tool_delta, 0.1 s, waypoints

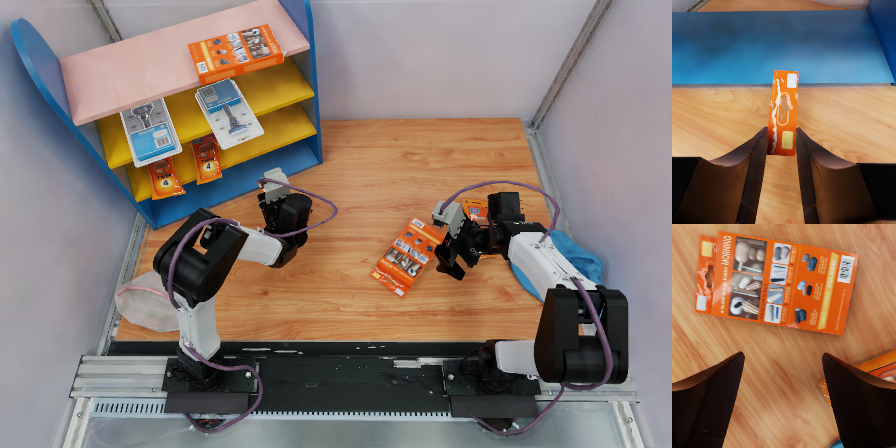R 239 880 424, -59 73 33, 50 1 87, 83. L -191 883 583, -43 25 87, 90 2 44, 28. Camera 961, -2 86 50, 100 3 0

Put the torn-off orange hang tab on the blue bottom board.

R501500500500500501501 L506499533500499500473
